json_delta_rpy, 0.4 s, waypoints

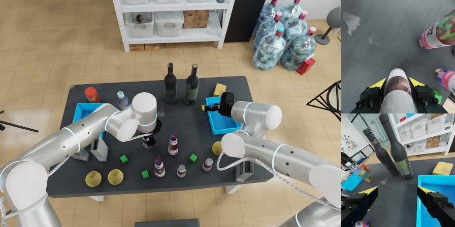R 704 -252 204, 59 55 -59, 38 -83 -40, 85. L 567 90 89, -1 1 -100, -87 -50 1, 44. Camera 95 -17 1204, 50 -2 -87, -4 -100 0

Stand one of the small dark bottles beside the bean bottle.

{"left": {"position": {"x": 108.6, "y": 49.6, "z": 4.5}, "rotation": {"roll": -0.5, "pitch": -0.8, "yaw": -30.6}, "grip": 0.38}}
